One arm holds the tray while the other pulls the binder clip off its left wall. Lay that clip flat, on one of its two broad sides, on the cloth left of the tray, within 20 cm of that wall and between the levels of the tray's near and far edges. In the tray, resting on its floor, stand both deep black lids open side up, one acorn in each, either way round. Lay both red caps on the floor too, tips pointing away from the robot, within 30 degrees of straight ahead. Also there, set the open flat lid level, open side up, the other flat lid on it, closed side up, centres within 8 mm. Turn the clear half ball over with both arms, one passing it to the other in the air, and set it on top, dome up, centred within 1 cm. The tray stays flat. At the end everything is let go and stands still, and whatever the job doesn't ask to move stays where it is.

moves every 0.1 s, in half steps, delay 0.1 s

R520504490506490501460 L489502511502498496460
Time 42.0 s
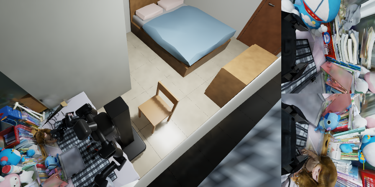C560 R254929337449557435421498561107e358896405 L357932205426559468461500592106e444897291

R540508479510480500460 L477506526503498495460
R571516464519466498460 L453504547505496493460
R592522455524458499460e468478563 L445506559506494488472e484502492
R606524447527450499464e457474562 L429504574507496487484e474502487
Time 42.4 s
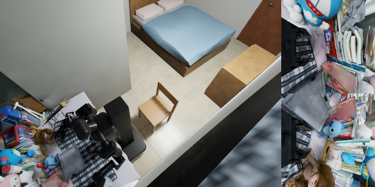C560 R264931331461563433412494547060e356894410 L352934211431564467457499590062e440898292

R610526449530448499475 L430506576508496484493
R612524445528446501490 L422506582509494485500
R611520443527446499500 L419502582509494488500e428500509
R608522446528448501500 L421504580510496487500e433496496
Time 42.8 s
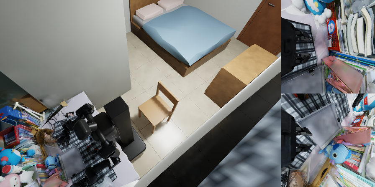C560 R286937321485577438401490511030e346890417 L339936226441574467451500587051e430898292

R605518443527448502500 L425508577509496485500
R605520443526446500500 L427508573507494487500
R599522442526448500500 L438514564507494487500
R583526450524456501500 L450520550506496488500
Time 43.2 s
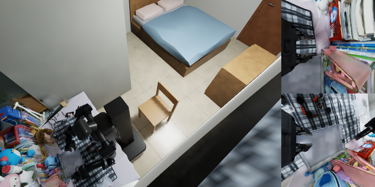C560 R311943310509589455405494469030e331887410 L324939243452582470446499584051e418896289

R571528454520462502500 L457524542505498491500
R556526464514470502500 L466522534504498492500
R546522471511476501500 L473518527502498493500
R530514479508484501500 L479512519502498496500
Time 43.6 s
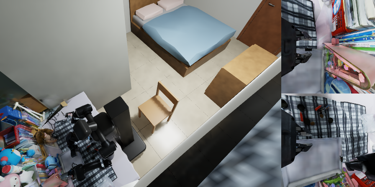C560 R323948304517593468414498450030e325886400 L318943250457586471444500583051e413895286

R522510483504488499500 L486508514
R507504489503494500500 L493504508
R502502496 L498502504e500498487
Le500498487
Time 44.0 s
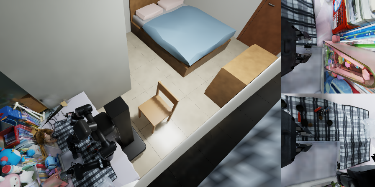C560 R326950302519594472417500444030e324886395 L315944252458586472444499583051e411894285

L502502496
hold
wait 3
R500504497 L500504500500500497500
R500510497 L500508500
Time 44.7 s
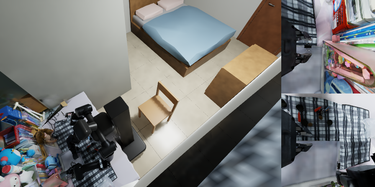C560 R326950302519594472417500444030e324886394 L315945252459586472444500583051e412894283

R500512497 L500510500
R500514497 L501510502e513496472
R500514497 L503510500e516496465
R500514497 L505512493
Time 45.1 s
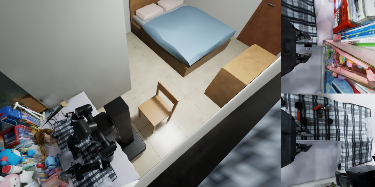C560 R326952301519594472417500444030e324887394 L315946252459587472444500583051e412894281

R500512497 L502510499
R503514498 L500510500
R503512498 L503510498e509494470
R502514499 L502510499e511492466
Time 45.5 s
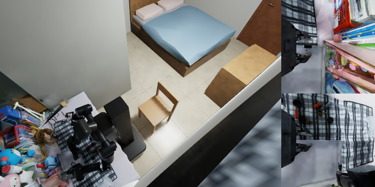C560 R326955301519594472417500444030e325887393 L315948252459587472444500583051e414893278

R500514497 L505512493
R502514499 L500510500
R502512499 L501510502
R502514499 L502512499e504492476
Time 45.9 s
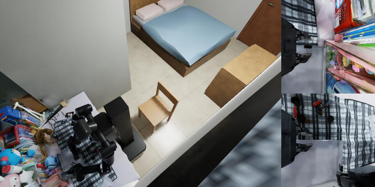C560 R326957300519594472417500444030e326888393 L316950252459587472444500583051e415892274

R500514500 L502512499e506490472
R502514499 L503510495
R502514499 L500506500
R503510500 L498504501
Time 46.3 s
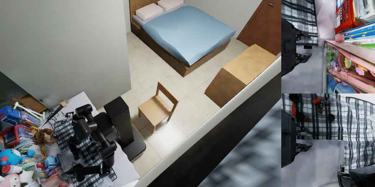C560 R326960300519594472417500444030e326888392 L316952252459587472444500583051e416891271

R501506502
R500506500 Le501492479
R500500500
L500500500500500500500
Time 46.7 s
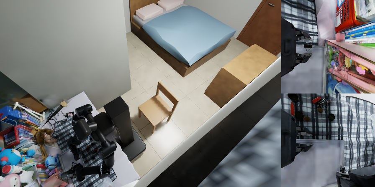C560 R326961300519594472417500444030e327888392 L316952252459587472444500583051e416891270

L498500507
L499500506
R500498500500500500470 L501500504503500500470
R500494500500500500470 L500500503503500500470
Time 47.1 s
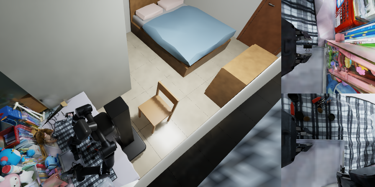C560 R325961300519594472417500444025e327888392 L315952252459587472444500583046e416891269

R503496500500500500480 L501500502501500502479
L500500503500498500487
L501500504500500500487
L500500503500500500487e501496492
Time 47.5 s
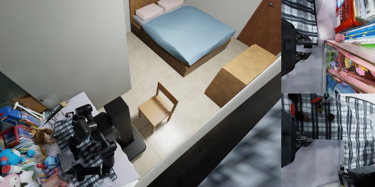C560 R326960300518594472417499444002e327888392 L316952252459587472443500582034e416890269

hold
hold
hold
L500478503
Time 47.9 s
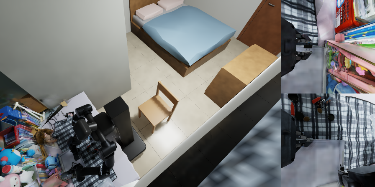C560 R326960300518594472417499444002e327888392 L316952252459587472444500583034e417890268

L500458503
L496456501
L495464497
L496478495e500494484
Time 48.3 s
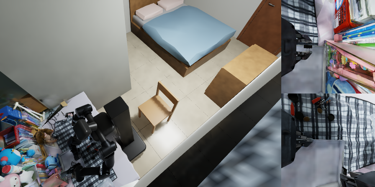C560 R326960300518594472417499444002e327888392 L316946253459587473444500583034e416890267

L498490491e502494486
L503498490
L502498493
L502498493
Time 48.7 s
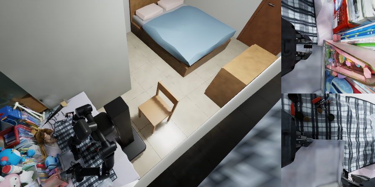C560 R326960300518594472417499444002e327888392 L315945253459587473444499583034e416889266

L502498493
L501500494
hold
hold
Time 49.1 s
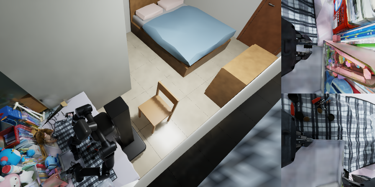C560 R326960300518594472417499444002e327888392 L315944252459587472444500583034e416889266

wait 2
R498500501500500500540
R498500501500500500540
R497498500500500500533
R497498500500500500514
hold
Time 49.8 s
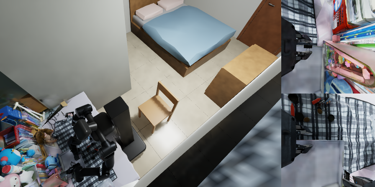C560 R326960300519594472417500444041e327888392 L315944252459587472444500583034e417889266

hold
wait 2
R499476498 L509498488511500507490
R499452498 L517498479518500514490
R508440507499490506500 L534500456526498520490
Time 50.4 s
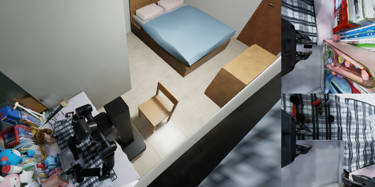C560 R326957300519594473417501444043e326888393 L316944252456587477444494583034e419889264

R518440519500480510500 L542500449534498524490
R543460555505454519500 L554502429539496527490
R560480583508432527500 L554500427545498531490
R576498603511418527500 L557510427542498528490
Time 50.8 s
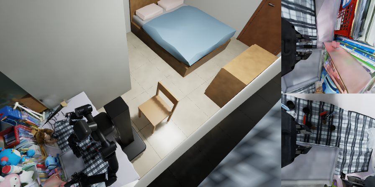C560 R333947310514597480438493422043e318882398 L324943241436577504451456575034e433885256

R577500607514414527500 L552512434539496523490
R571508600516420520500 L541520452535498518490
R565514586515428516500 L532526460531498516490
R542526563513444513500 L518530471523498513490
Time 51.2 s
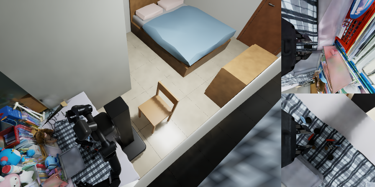C560 R347949328505600495491495401043e312875404 L332946231424562522461430560034e439881251

R536536548512454509500 L512532483519500511490
R515534526507472505500 L503524495513500507490
R510526513504486502500 L500518497510500503490
R504514502 L497506500
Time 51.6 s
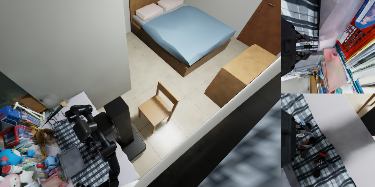C560 R351954335502600501512501401043e310874404 L333950228421555527464423553034e437880250

R504504499
hold
L499500506
L499500506
L500500503
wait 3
R499506498 L500504503
R500512497 L500506503
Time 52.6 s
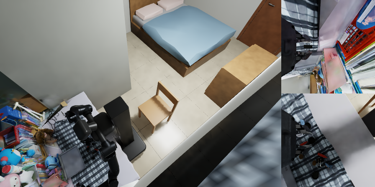C560 R351955335501600501514501401043e310874403 L333951228421555528465422552034e435880249

R499512498 L501506502
R502512499 L502508499
R502514499 L500510500
R503514500 L500508500498498501490
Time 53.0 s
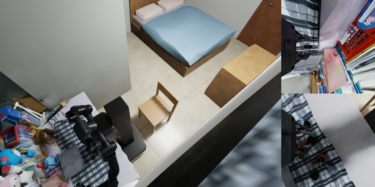C560 R351957334501600501514501401043e311875403 L333952229421555529465422552034e435880250

R501514502 L499506498
R501514502 L503508500
R501512502 L500506500
R501510502 L502508499
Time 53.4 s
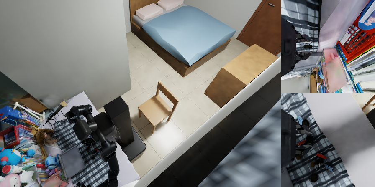C560 R351960334501600501514501401043e311876402 L333953229420554528465422552034e435881250

R501510502 L500508500
R501510502 L500504497
R502508503
R502508503
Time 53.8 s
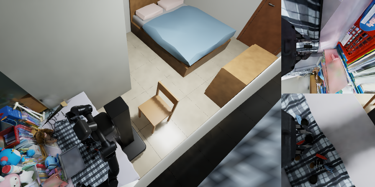C560 R351961334501600501514501401043e312876402 L333954229421554528465422552034e435881250

R501508502
R501508502
R501508502
R500500500 L500500500
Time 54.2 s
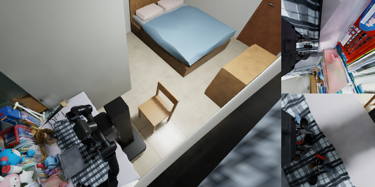C560 R351962334501600501514501401045e312876402 L333954229421554528465422552034e434881250

hold
hold
hold
R501498502500500500476 L500500500500500500514
R500498500500500500476 L500500500500500500507
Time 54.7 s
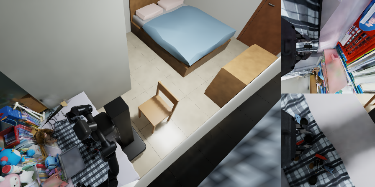C560 R351962334501600501514501401042e312877402 L333954229421554527465422552035e434881250

R500500500500500500483 L500500500500500500505
R498500501500500500490
R498500501500500500490
R500500500500500500490
